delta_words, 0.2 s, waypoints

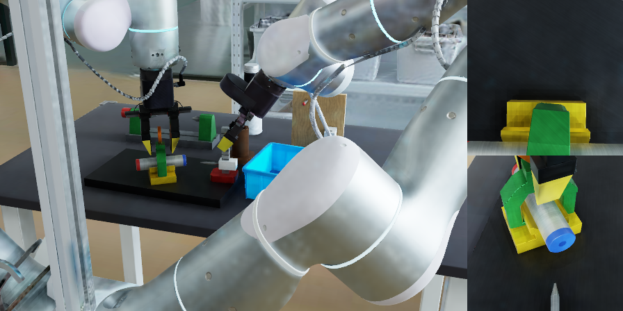R -18 451 1150, -56 82 10, 17 0 98, 32. L -164 466 1159, 0 100 0, 97 0 24, 43. Camera 560, 0 39 92, 100 1 0

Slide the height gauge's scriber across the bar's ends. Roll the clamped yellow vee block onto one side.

R right 1 up 2 tipaway 0 open 1 L left 1 down 6 tipaway 0 open 1
